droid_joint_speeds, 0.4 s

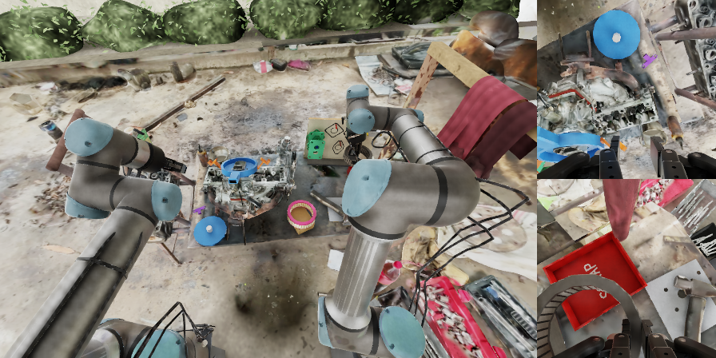R joints 75 -65 80 -98 -103 -71, 624 -396 191, -17 -19 -97, -83 55 4, 14. L joints 75 -111 113 -124 -96 8, 479 285 377, 48 -23 -85, 42 91 0, 35. Camera -43 26 924, 63 -4 -77, -8 -100 -2

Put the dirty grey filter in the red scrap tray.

[-0.14, 0.05, 0.23, -0.32, -0.03, 0.04, 1.00, 0.00, 0.00, 0.00, 0.00, 0.00, 0.00, 0.61]
